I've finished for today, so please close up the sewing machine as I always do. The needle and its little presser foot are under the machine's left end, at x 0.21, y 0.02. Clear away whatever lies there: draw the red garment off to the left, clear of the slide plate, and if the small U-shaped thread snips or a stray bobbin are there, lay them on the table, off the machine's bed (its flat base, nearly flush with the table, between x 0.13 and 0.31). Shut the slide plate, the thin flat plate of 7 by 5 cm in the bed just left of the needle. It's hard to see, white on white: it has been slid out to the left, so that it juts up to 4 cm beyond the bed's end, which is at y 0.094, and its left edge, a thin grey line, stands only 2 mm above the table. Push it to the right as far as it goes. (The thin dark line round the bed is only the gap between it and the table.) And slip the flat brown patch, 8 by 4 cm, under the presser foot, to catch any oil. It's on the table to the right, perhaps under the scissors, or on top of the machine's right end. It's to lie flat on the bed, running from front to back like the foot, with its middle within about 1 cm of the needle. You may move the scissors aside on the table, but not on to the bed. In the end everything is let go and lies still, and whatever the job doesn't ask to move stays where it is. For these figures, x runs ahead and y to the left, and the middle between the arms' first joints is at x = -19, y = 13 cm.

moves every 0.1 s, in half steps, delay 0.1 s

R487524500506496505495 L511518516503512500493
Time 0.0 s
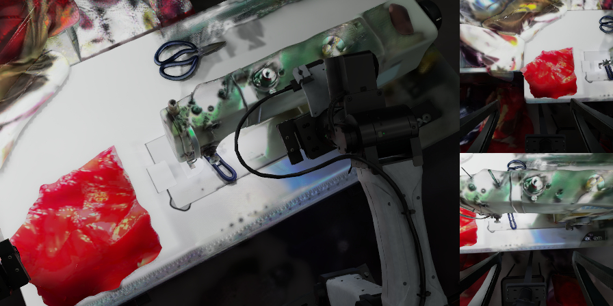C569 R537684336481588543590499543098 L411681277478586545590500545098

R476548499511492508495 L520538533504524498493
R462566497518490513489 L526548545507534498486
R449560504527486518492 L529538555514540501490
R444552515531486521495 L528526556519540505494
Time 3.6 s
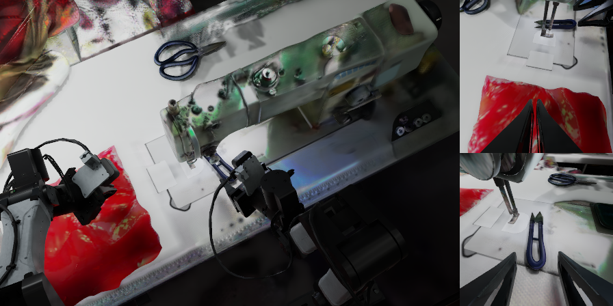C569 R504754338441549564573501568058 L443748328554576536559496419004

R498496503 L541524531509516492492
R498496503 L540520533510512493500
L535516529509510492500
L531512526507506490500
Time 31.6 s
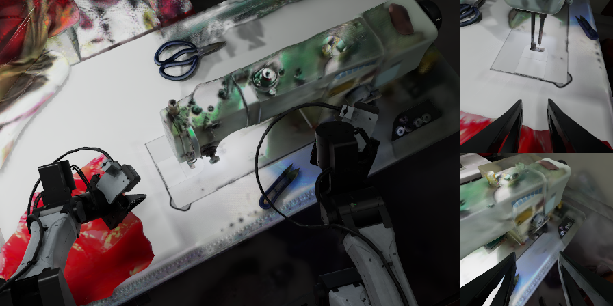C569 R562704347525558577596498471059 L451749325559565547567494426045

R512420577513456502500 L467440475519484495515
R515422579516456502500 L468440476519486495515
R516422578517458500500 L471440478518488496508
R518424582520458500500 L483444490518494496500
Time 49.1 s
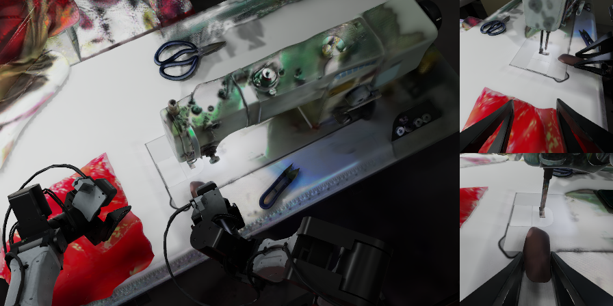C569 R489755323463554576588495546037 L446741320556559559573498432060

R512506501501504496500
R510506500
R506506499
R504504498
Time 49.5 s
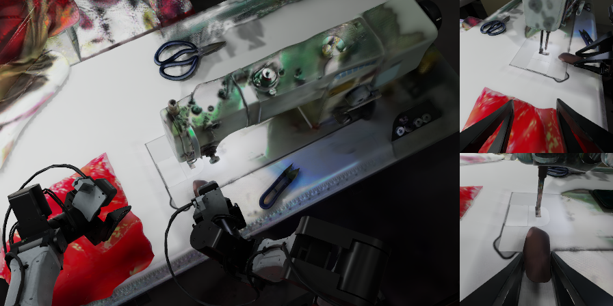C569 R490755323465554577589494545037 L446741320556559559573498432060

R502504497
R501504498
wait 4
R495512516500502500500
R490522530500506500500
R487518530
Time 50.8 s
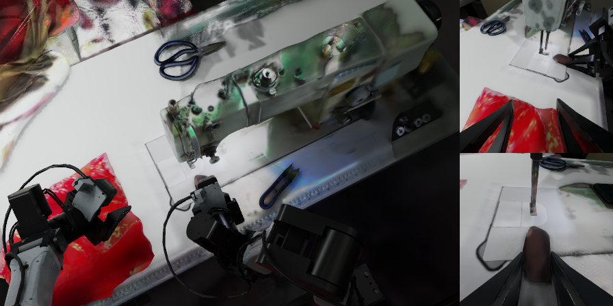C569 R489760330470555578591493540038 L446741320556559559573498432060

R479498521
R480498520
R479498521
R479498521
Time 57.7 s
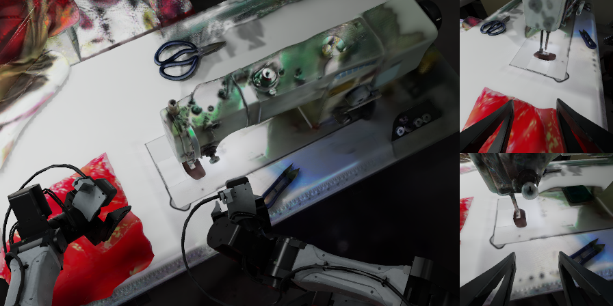C569 R504740319474561575594500533060 L446741320556559559573498432060

hold
hold
hold
R503504500
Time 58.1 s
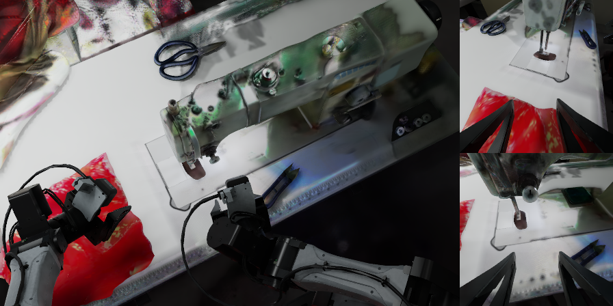C569 R503739320473560575594500533060 L446741320556559559573498432060

R503504500
R503504500
R503504500
R503504500
R501504498
R501504498
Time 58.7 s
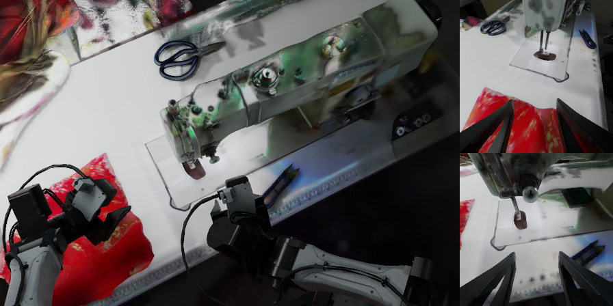C569 R503739320473560575594500534060 L446741320556559559573498432060

R501504498
R503504500
R501504498
R501504498
R501504498
R503504500
R503504500
R501504498
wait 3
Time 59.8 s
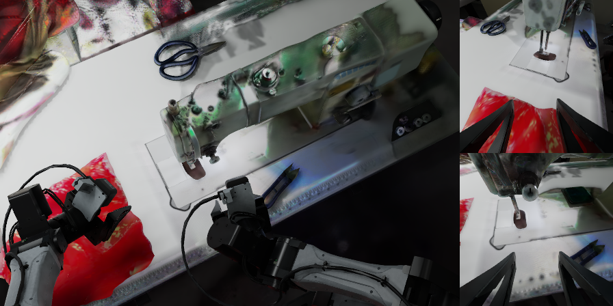C569 R504740320474561575594499534060 L446741320556559559573498432060

hold
hold
hold
hold
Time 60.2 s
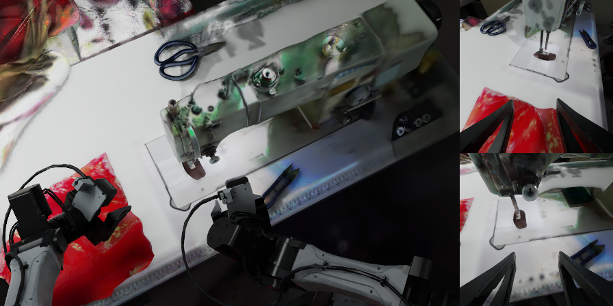C569 R504740320474561575594499534060 L446741320556559559573498432060

done
